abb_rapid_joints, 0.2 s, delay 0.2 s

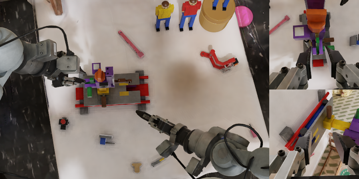R joints -66 38 -30 105 -70 -14 2, 332 -48 100, 67 59 -46, 20 45 87, 37. L joints 4 -45 43 -86 -14 17 67, 453 90 206, -9 -47 -88, -98 20 -1, 20. Camera 107 33 1359, 23 -6 -97, -25 -97 0
T_ROB_R: MoveAbsJ [-65.5,37.6,-30.1,104.7,-70.1,-13.9,2.2], vmax, fine, tool0;
T_ROB_R: g_MoveTo 36.7;
T_ROB_L: MoveAbsJ [4.2,-44.9,43.4,-85.8,-14.2,17.4,67.2], vmax, fine, tool0;
T_ROB_L: g_MoveTo 20.4;

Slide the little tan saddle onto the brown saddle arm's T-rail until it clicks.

T_ROB_R: MoveAbsJ [-60.0,38.0,-33.8,114.6,-73.9,-10.0,-23.8], vmax, fine, tool0;
T_ROB_R: g_MoveTo 35.5;
T_ROB_L: g_MoveTo 20.1;
